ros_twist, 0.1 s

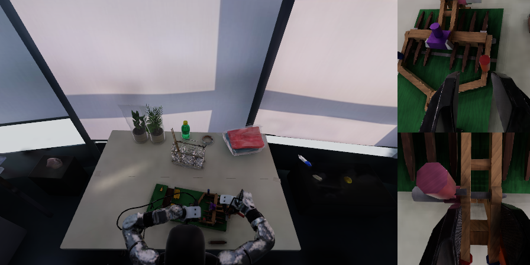R 291 -211 60, 3 26 -97, 99 -15 -1, 32. L 239 -43 109, 17 -72 -67, -98 -3 -21, 30. Camera -104 -17 1073, 69 -1 -73, 2 -100 3

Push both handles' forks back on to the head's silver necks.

right_twist: {linear: {x: -0.003, y: 0.013, z: 0.033}, angular: {x: -0.48, y: 0.05, z: -0.03}}
right_gripper: {position: 0.000}
left_twist: {linear: {x: 0.000, y: 0.000, z: 0.000}, angular: {x: 0.00, y: 0.00, z: 0.00}}
left_gripper: {position: 0.031}
